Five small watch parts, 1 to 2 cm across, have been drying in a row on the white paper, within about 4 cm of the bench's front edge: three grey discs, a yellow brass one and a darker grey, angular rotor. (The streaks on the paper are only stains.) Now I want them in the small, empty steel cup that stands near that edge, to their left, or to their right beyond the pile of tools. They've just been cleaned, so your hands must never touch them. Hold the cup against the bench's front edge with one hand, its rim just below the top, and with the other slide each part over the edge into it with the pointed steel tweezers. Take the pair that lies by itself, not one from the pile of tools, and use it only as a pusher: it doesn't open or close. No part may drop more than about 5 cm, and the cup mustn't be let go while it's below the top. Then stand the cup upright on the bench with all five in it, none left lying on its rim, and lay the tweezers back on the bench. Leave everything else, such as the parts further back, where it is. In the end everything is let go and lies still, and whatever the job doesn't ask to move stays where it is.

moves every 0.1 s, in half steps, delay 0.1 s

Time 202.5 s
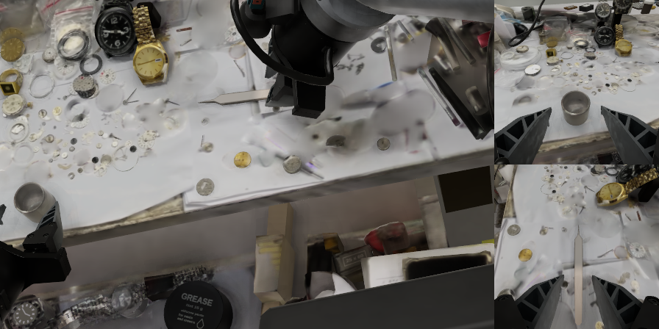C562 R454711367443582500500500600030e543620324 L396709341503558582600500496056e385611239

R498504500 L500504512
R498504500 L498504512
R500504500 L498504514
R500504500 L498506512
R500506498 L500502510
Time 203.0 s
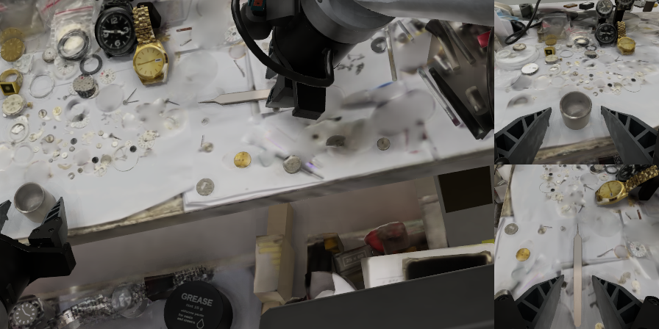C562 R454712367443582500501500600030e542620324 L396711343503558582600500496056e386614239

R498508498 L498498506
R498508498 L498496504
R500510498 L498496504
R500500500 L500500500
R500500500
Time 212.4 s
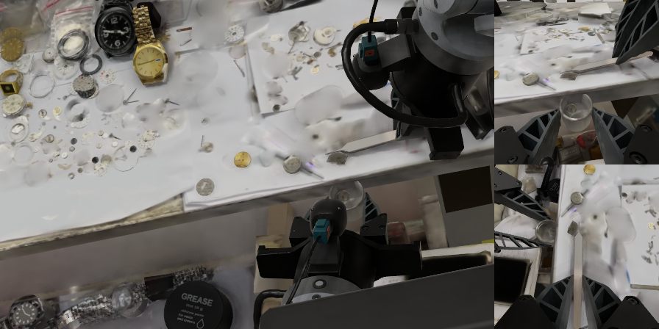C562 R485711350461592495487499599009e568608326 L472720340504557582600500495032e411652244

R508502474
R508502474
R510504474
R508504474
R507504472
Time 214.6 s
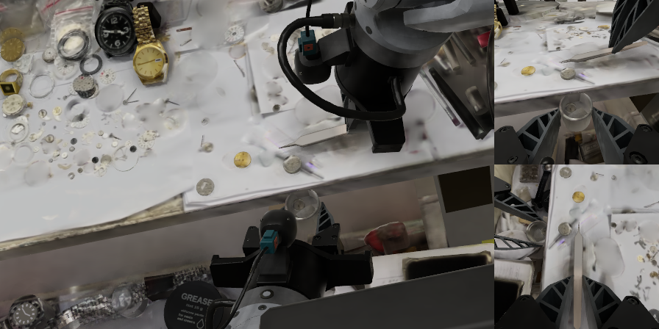C562 R474710353462593496487500599009e558609327 L462720338504558582600500495032e404646242

R504510488
R506506480
R507504472
R507502472
R507502472
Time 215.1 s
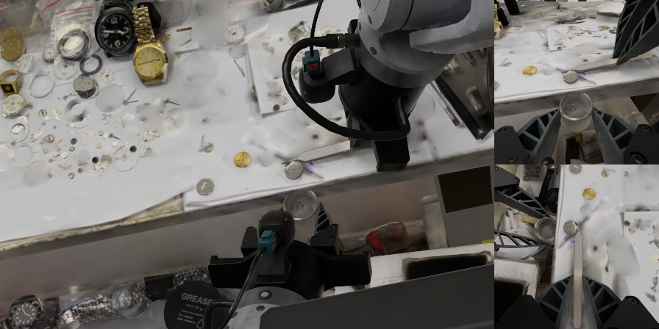C562 R475711349463593496487499599009e559610327 L461720338504558582600500495032e404646242

R506502474
R506502474
R506502474
R506502474
R506500474
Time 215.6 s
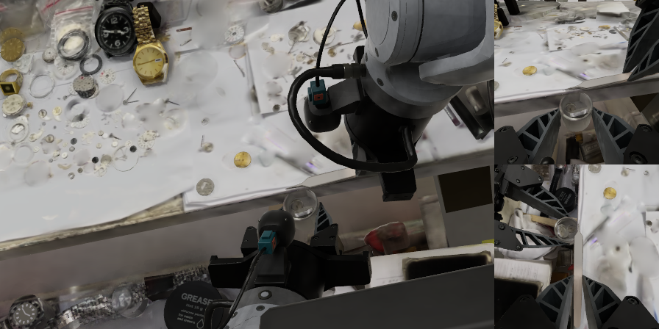C562 R475712342463593496487499599009e562610326 L461720338504558582600500495032e404646242

R496490492 L496500500
R486482512500500498492 L494500498
R469480539502500496492 L478500496
R453484553 L464500495
R447490559502500496492 L454500495
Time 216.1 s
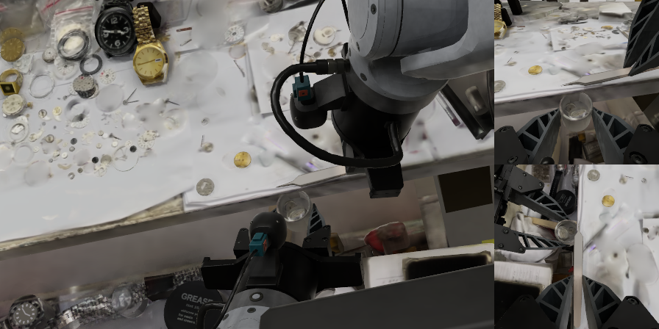C562 R471709346465593495487500599009e557609327 L458720338504557582600500495032e402644241

R445494557 L452500493
R457498545504500496492 L460500497
R471504529 L470502499
R486506512 L486502500
R496504504 L492500500
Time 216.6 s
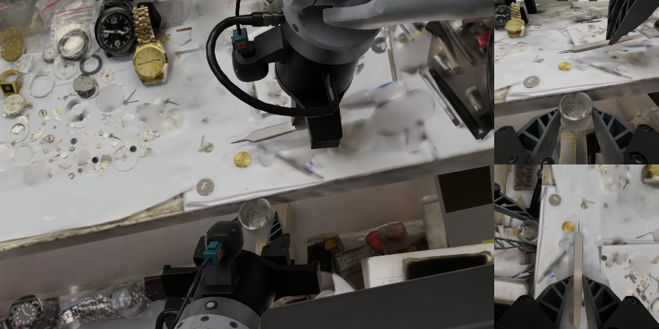C562 R462708356467594496488499599009e544610327 L450720337504558582600500495032e398640240

L496500500
R502502500
R502502500
R504504500
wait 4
R502506500
R502514500
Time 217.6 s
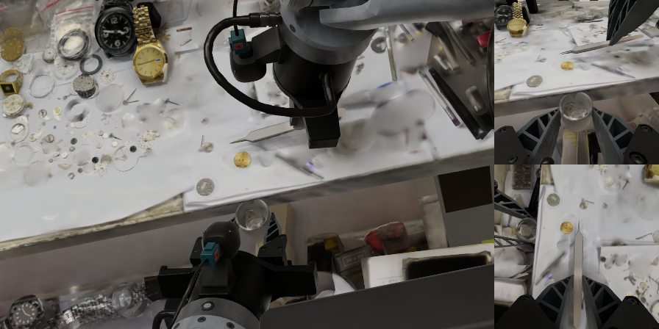C562 R462709356467594496487499599009e544610327 L450720337504558582600500495032e398639240

R502516500
R500512498 L500500500
R500506488
R502504476
R503502468
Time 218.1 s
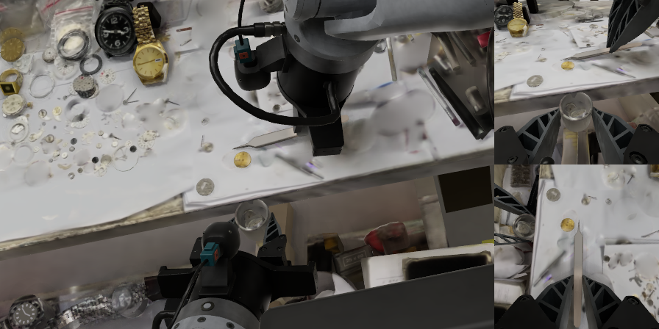C562 R463712354467594497487499599009e544611326 L450720337504558582600500495032e398639240

R503500470
R503500472
R503500472
R503498470
R503498470
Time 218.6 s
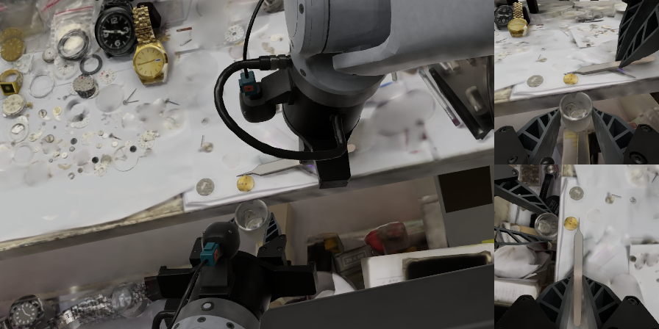C562 R464712346467595497487499599009e548612327 L450720337504558582600500495032e398639240

R503498472
R501498472
R501498472
R501498472
R496490490500502498492 L498500500
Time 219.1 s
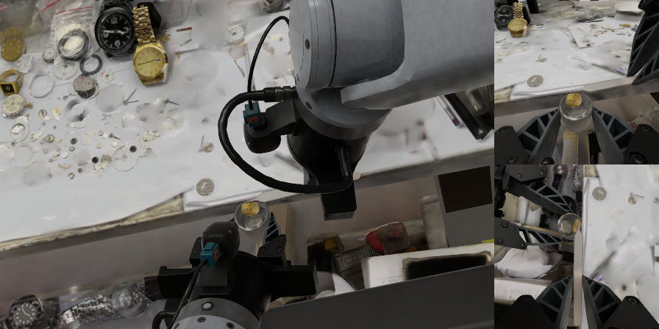C562 R464712339467594497487499599009e550612327 L450720337504558582600500495032e398639240

R486480506500502496492 L496500498
R468478527500500496492 L482500496
R457482537 L470500495
R453488545502500498492 L462502495
R455492541502500496492 L460502495
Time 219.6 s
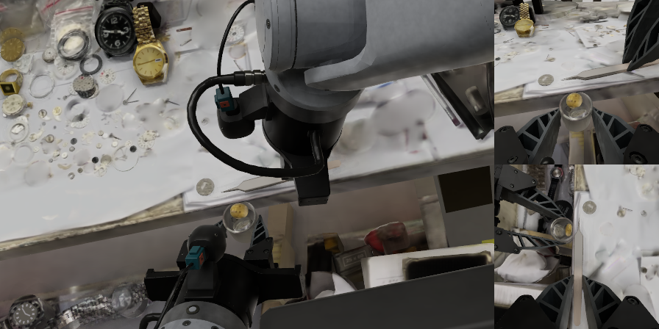C562 R458709345470595496488500599008e543611326 L445719336504557582600500495032e396637239

R465498531 L466502497
R472502521502498496492 L474502498
R486502510e472494495 L486500498
R492500502 L492500500
hold
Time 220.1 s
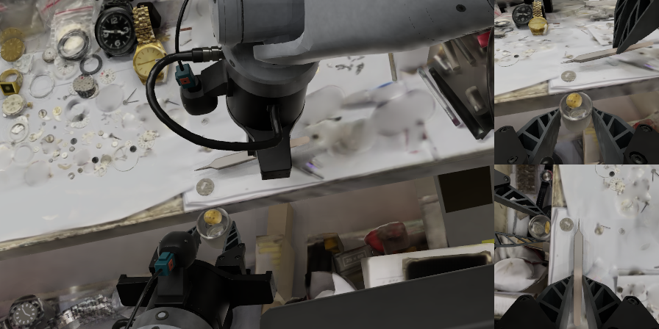C562 R453709350473596496487500599009e534610325 L440720336504557582600500495032e394634238

hold
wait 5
R500506502 L500498500
R500514502500498498492 L498496500
R500516498 L498496500
R500514494
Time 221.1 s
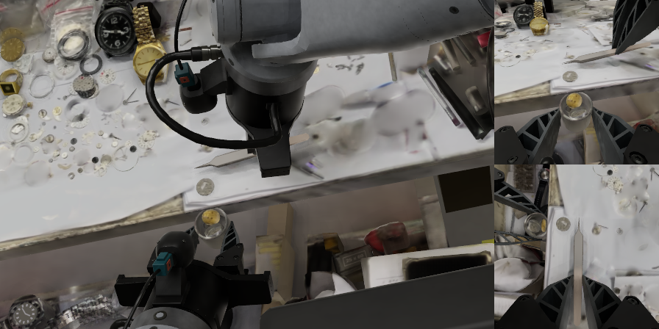C562 R453710351474596497487500599009e533611325 L440719336503557582600501495032e394633238

R502510484
R504506476
R505504468
R505502468
R505502470
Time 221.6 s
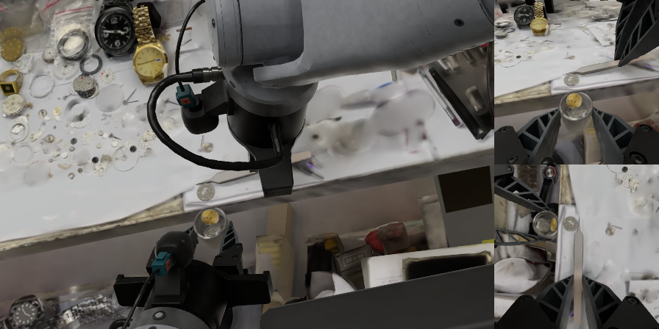C562 R453712346474597497486499599009e534611325 L439719336503557582600501495032e394633238

R505502470
R505500470
R505500470
R503500470
R503500470
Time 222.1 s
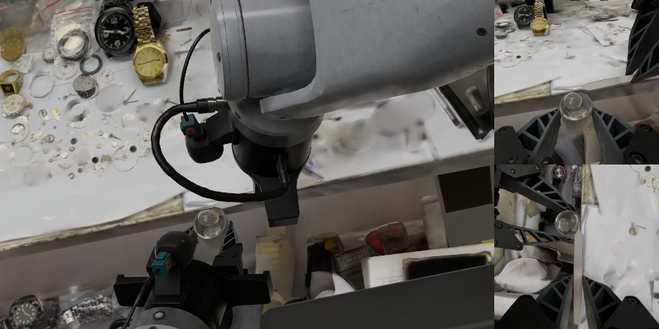C562 R454712339474597497486499599009e538611326 L439719336503557582600501495032e394633238

R514488490500500502492e516478508
R526476510498500504492e526464512
R553478543
R569488553500502504492
R577498559
